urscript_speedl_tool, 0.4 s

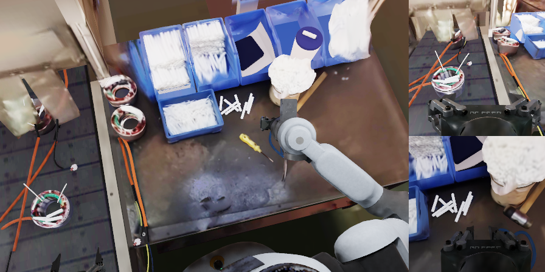R 206 1162 473, -7 86 51, 100 7 2, 29. L -339 1086 57, -14 59 80, 99 2 16, 102. Camera 1253, 0 94 34, 100 0 0

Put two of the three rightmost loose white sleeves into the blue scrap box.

speedl(in_tool([0.085, -0.083, 0.126, -0.36, -0.33, 0.51]), a=5) # right
rq_move(185) # right
speedl(in_tool([0.000, 0.000, 0.000, 0.00, 0.00, 0.00]), a=5) # left
rq_move(0) # left
